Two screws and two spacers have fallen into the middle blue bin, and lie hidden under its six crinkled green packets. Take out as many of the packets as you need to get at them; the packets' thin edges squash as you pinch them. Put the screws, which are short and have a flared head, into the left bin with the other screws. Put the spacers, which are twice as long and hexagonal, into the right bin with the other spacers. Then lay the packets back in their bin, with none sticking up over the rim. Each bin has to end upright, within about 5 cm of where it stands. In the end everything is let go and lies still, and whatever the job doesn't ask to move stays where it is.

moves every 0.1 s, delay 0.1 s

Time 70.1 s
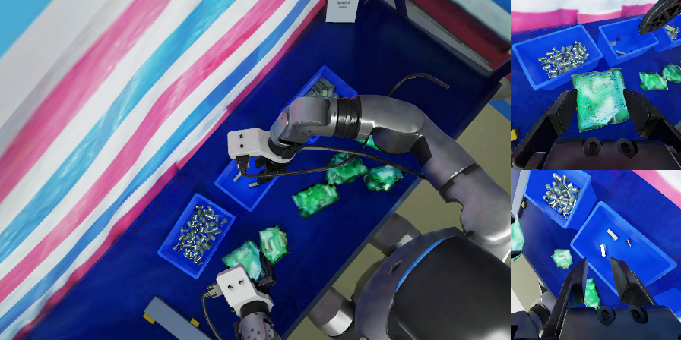C581 R499705278468587462490536593032e553654292 L494702236484571569590481540063e518676171

R497504499502497498500 L492519473494504510490
L494521482494503508490
L499529490492503505490
R499498498 L502536496490502503490
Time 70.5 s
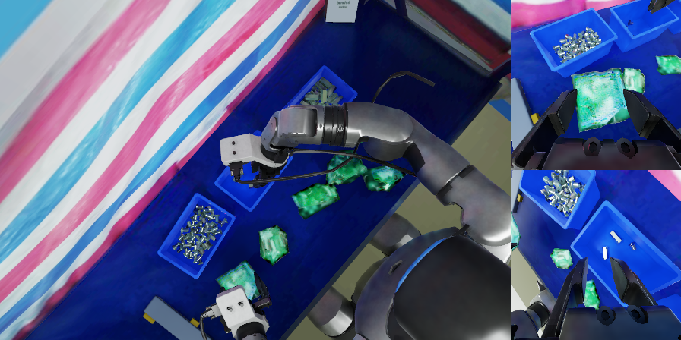C581 R498706278470588463490536593032e549653290 L490708229479573565592492539063e524672165

R499498498 L505536497490502502490
R499499498 L506534496492501501490e499502502
L506532497495501501490
L505522498497501501514
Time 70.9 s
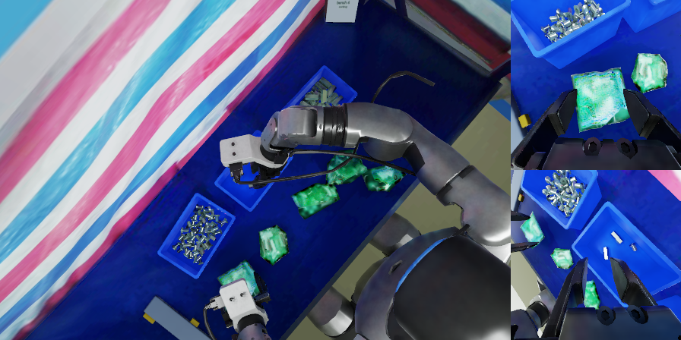C581 R498706278470588462489536593032e549653290 L491718228478578559592497538063e523673166

L505511499498501501514
L505504499499501500512
L505503499
L505503499
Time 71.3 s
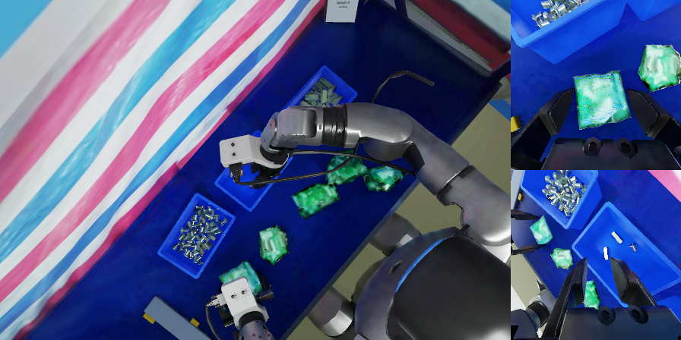C581 R498706278470588463488535593032e549653290 L491722228477578558592498538076e523673167

L505502499
L505502499
L505491500500501499495
L505481501501501498495
L505469505504501495470
L504464508505501493472
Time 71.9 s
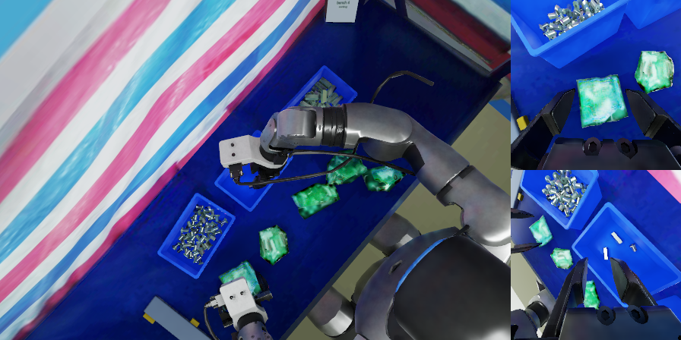C581 R498706278471588463488535593032e549653290 L490716229478577559592497538060e521673167

L504464509506501493484
L503470517504501490485e476498510
L501476524503501488487e466499519
L501483525502502486493
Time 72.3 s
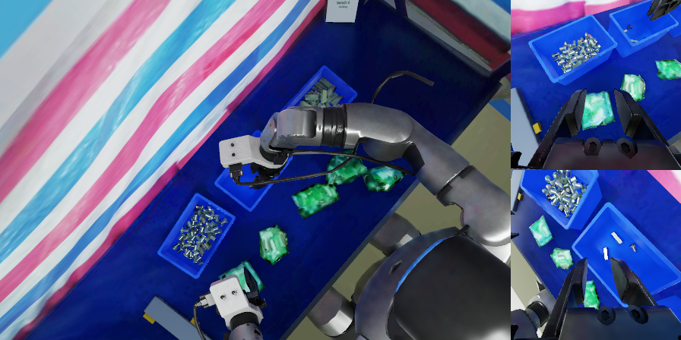C581 R498706278471588463488535593032e549653290 L488703235483573566592489537036e516672170

L503495526499502483500
L501502528497502483500
L501505529496502484500
L504510516495502487500
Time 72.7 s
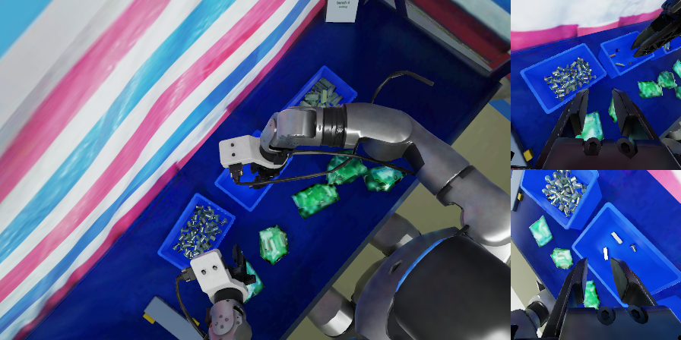C581 R498706278471588463488535593032e549653290 L485697249496573569590473534033e502672181

L504510512496502490504
L502508512497502492500e489494513
L500504515498502493500e489494515
L501504512498501493500
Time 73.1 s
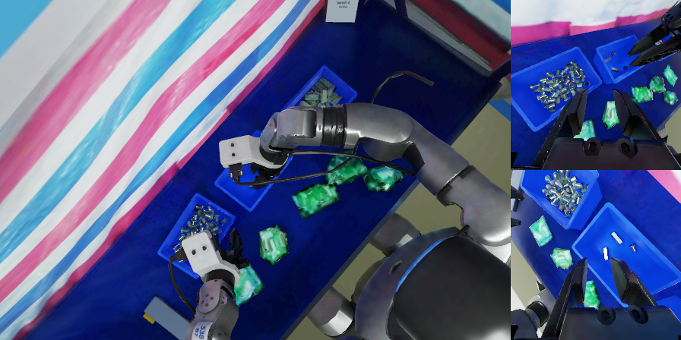C581 R498706278471588463488535593032e549653290 L485698254504574567588465533036e497670187

L502504510498501494500
L503505508498501495500
L502504507498502496500
L502503507499502496500
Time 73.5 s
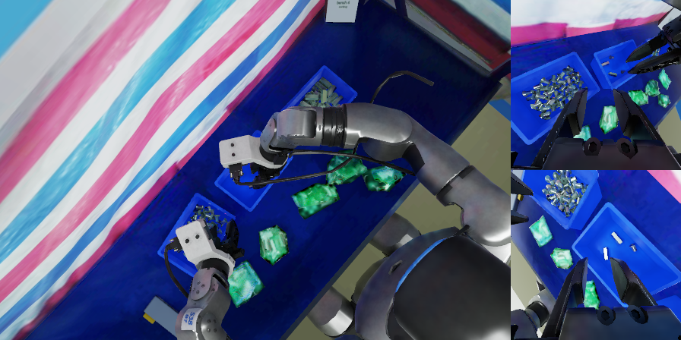C581 R498706278471588463488535593032e549653290 L484698257507574567586461534036e495669191

L501503507499502496500
L501504506499501497500
L501504503
L502503501
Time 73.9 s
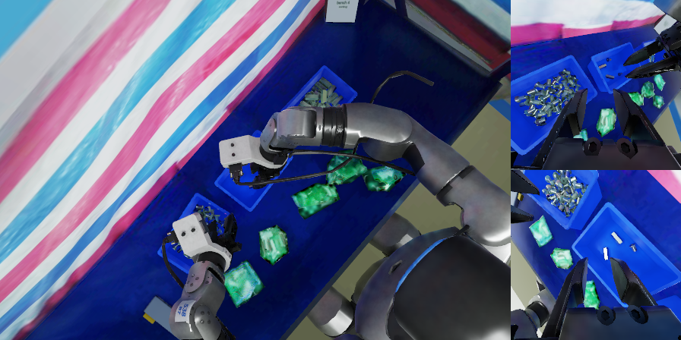C581 R498706278471588463488535593032e549653290 L484698259511574567584457533036e494669194

L502502500
L502502500
L502502500
L502502500
L502502500
L502502500
L502502500
L502502500
L502502500
L502502500
L501501500
hold
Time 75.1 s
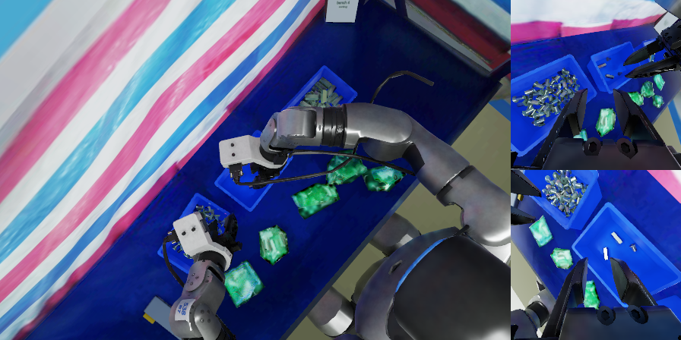C581 R498706278471588463488535593032e548653289 L484698259512574566584457533036e494669194

R500514500
R500529500
R500537500
R501537503
R502530503
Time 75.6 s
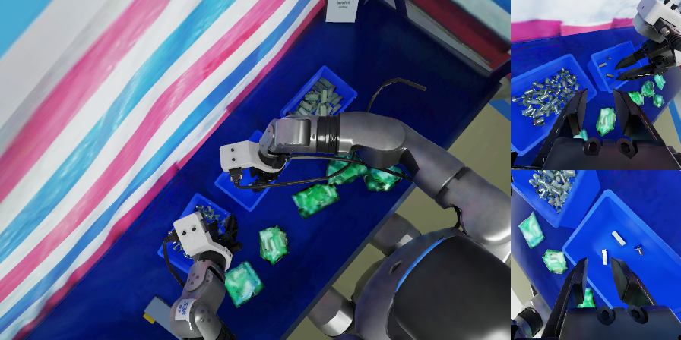C581 R497716277470588462488536593032e547657286 L484699259512574566584457533036e494669194

R503525503
R503515503501500499491
R502508503501500499491
R504506502501500499473
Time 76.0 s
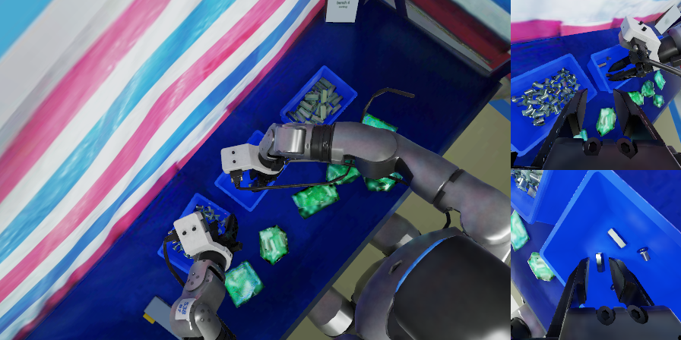C581 R497721278469588463488535593023e546660284 L484699259512574566584457533036e494669194

R504506500500499499477
R503505499500499499489
R504504500500500498489
R503492501501500498490
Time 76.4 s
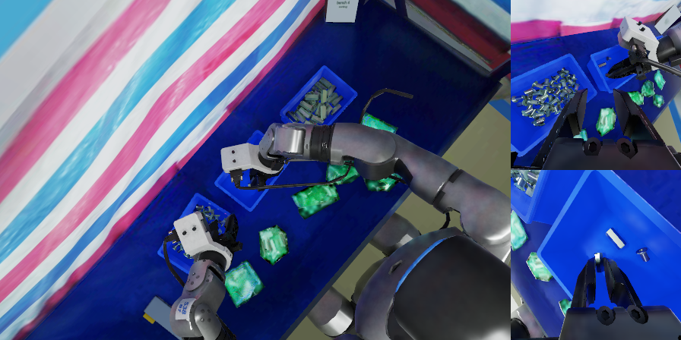C581 R497722277469587463488535593011e546659284 L484699260512574566584457533036e494669194

R503479501
R502457498
R500443495
R501459493
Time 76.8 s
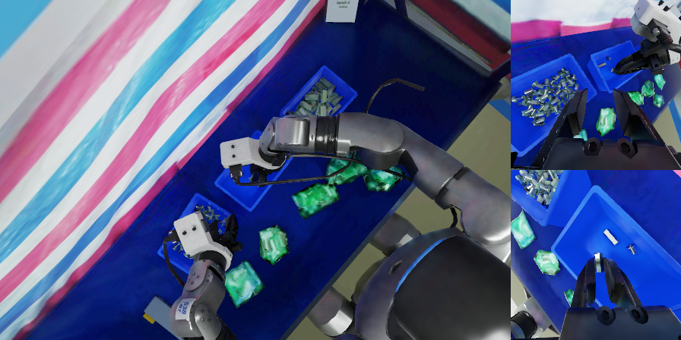C581 R497709280470589466489532594011e548655287 L484699260512574566584457533036e494669194

R502482492497499499490
R502498495
R501499498
hold
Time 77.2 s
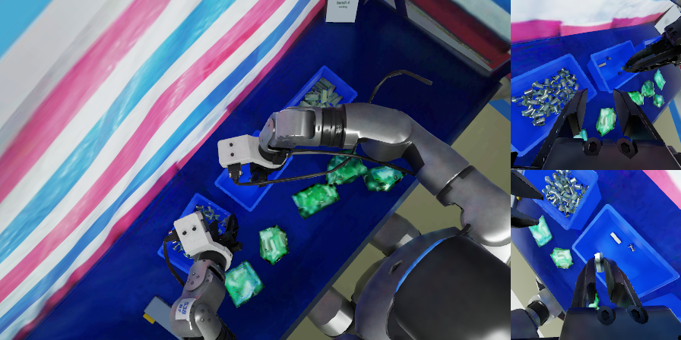C581 R498705278471589464488534593011e548652289 L484699260512574566584457533036e494669194

hold
hold
hold
hold
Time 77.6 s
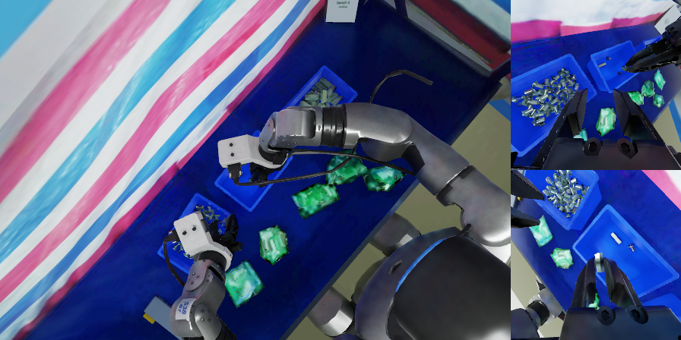C581 R498705278471589464488534593011e549652290 L484699260512574566584457533036e493669195

hold
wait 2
R510500512502506502490 L505501506498506502500
R519500523503512504490 L510503511497512504500
R519498520503511504490 L509505509497512504500
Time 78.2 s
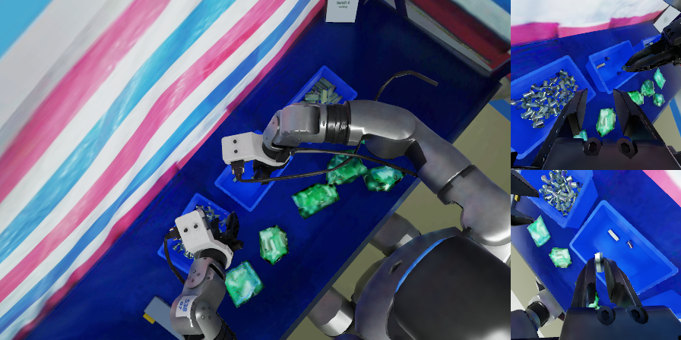C581 R501706281469589467493533594011e552653291 L486698261514574566586459529036e493669196

R515494516503510505490 L509508507495512503500
R518495521503512506490 L510507509495513504500e493488513
R517496520503511505490 L508506508496512503500e493487511
R515494519503511506490 L509509507496512503500
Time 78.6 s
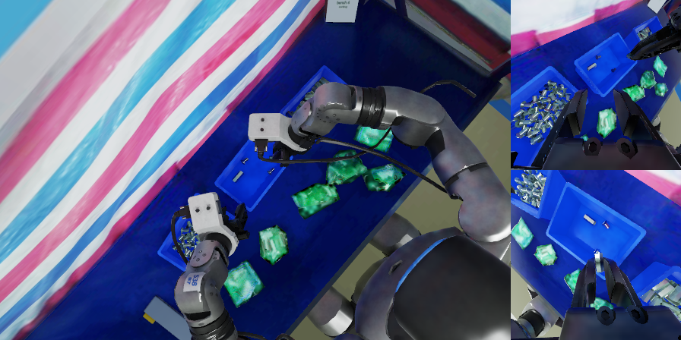C581 R509707290461589476508529595011e564658297 L490699265521577560592464515036e491667202

R516494523504513507490 L510508509496513504500
R515495521503512506490 L507505509497511504500
R514494521503511507490 L507506509496512504495
R517495525504513507490 L508506510496513504495
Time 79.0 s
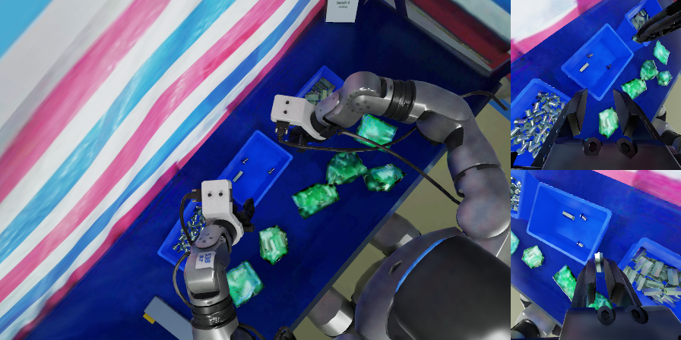C581 R517706299453587487522526594011e577660299 L494701269528581552595468500034e489663207

R517496523504512505490 L506505509497511504500
R514495522503512506490 L506506508497511505500
R517497526504514507490 L508506510497513505500
R517499524503513506490 L507504510497512504500
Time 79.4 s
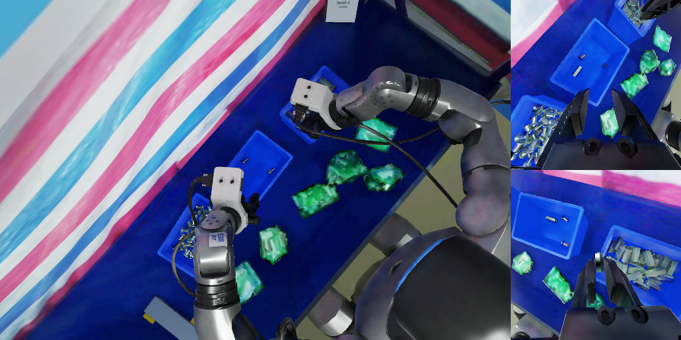C581 R524707307449586498534523591011e585661299 L497702272531583546595472487032e489661213

R509510516503508505490 L506506510496513505500
R503522512502505504490 L508506512496516506500
R503521509503503502514 L510506516496518507500
R502512506502502501514 L509507515496518507500
